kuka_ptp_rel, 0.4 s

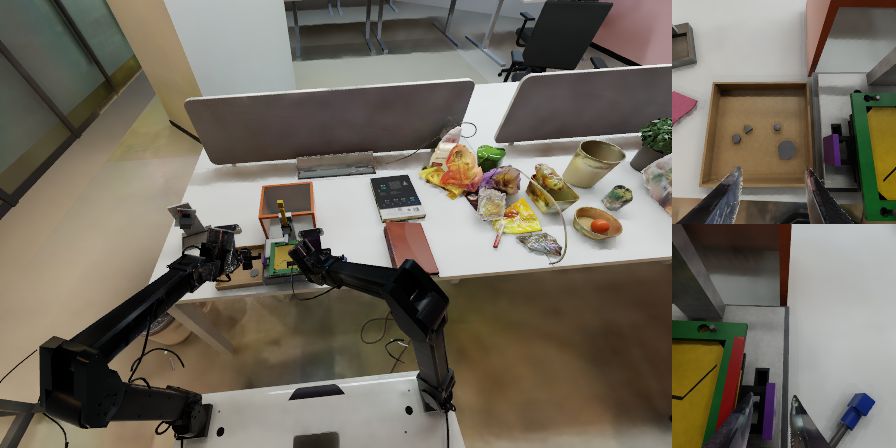R joints 45 110 74 -11 31 31, 411 -19 88, 76 4 -65, 3 -100 -2, 23. L joints -19 84 62 -28 -14 -16, 387 212 143, 64 1 -77, 3 -100 0, 45. Camera -89 -68 831, 64 -3 -77, -9 -100 -3

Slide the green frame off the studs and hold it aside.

R: PTP_REL {A1 -0.52, A2 -7.62, A3 -3.96, A4 -0.03, A5 -5.74, A6 -7.01}
R: GRIP(24.4)
L: GRIP(46.1)
